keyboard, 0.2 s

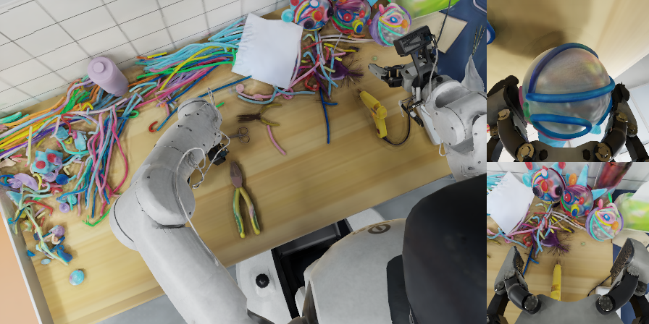R 341 991 355, -37 56 74, 89 -2 45, 120. L -191 1160 77, -37 82 -43, 35 -30 -88, 105. Camera 1218, 0 99 10, 100 0 0

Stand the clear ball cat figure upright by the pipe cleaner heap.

L> x21
